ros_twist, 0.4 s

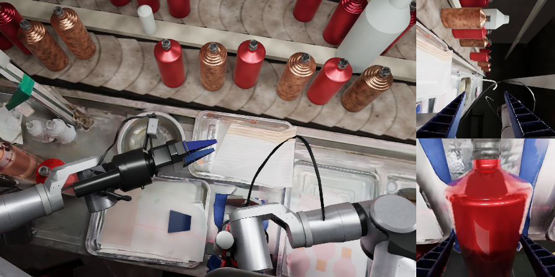R 134 -43 49, -11 0 -99, 0 -100 0, 103. L 381 72 249, 53 -84 -8, 6 -6 100, 64. Camera 179 43 981, 29 5 -96, 18 -98 0

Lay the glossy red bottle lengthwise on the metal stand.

right_twist: {linear: {x: 0.019, y: 0.001, z: 0.188}, angular: {x: 0.00, y: 0.00, z: 0.00}}
right_gripper: {position: 0.103}
left_twist: {linear: {x: 0.000, y: 0.000, z: 0.000}, angular: {x: 0.00, y: 0.00, z: 0.00}}
left_gripper: {position: 0.065}
